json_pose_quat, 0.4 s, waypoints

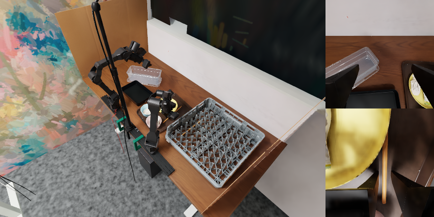R 269 -108 17, 6 -9 -99, 13 -99 9, 20. L 347 240 320, 78 -2 -63, -2 -100 1, 86. Camera -325 -743 1100, 43 51 -75, 76 -65 0
{"right": {"position": [0.269, -0.108, 0.017], "rotation": [0.045, 0.997, 0.065, 0.025], "gripper": 0.020}, "left": {"position": [0.347, 0.240, 0.320], "rotation": [0.011, 0.902, -0.006, 0.431], "gripper": 0.086}}

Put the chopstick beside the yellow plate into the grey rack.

{"right": {"position": [0.269, -0.106, 0.015], "rotation": [0.041, 0.997, 0.065, 0.025], "gripper": 0.000}, "left": {"rotation": [0.011, 0.902, -0.006, 0.432]}}
